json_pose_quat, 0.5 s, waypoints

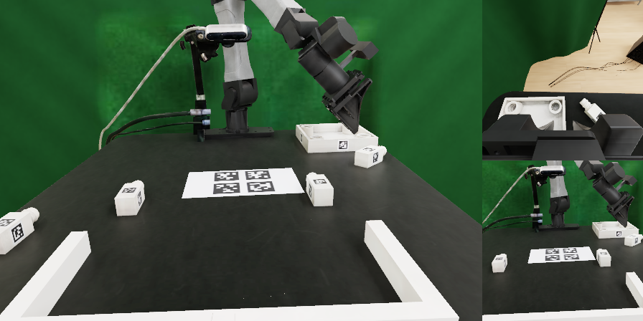R 185 255 58, 1 70 -72, 100 -3 -1, 40. Camera 982 -15 251, -95 2 -31, 3 100 -3
{"arm": {"position": [0.185, 0.255, 0.058], "rotation": [0.265, -0.666, -0.645, -0.267], "gripper": 0.040}}

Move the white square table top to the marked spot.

{"arm": {"position": [0.183, 0.253, 0.028], "rotation": [0.276, -0.656, -0.651, -0.265], "gripper": 0.041}}
